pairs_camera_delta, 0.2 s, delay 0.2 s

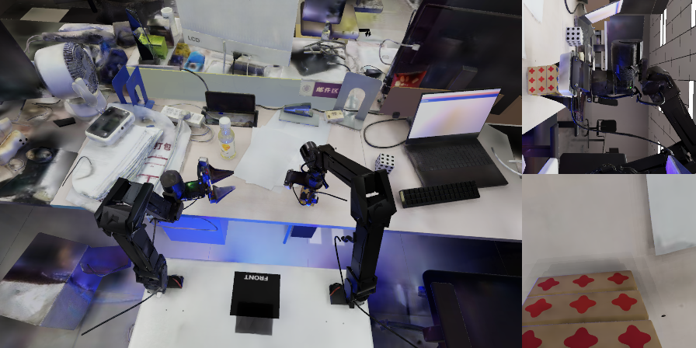R 183 78 1044, -2 56 83, 29 -79 54, 57. L -98 22 914, 96 -23 19, 3 -55 -83, 87. Camera 941, 3 -55 -83

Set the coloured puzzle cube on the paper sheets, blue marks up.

R: position x=+0 y=+6 z=+7 rotation rx=-0.1 ry=+0.0 rz=+0.0 grip=-41 | L: position x=+1 y=+6 z=+1 rotation rx=-1.3 ry=+0.5 rz=+1.3 grip=+1
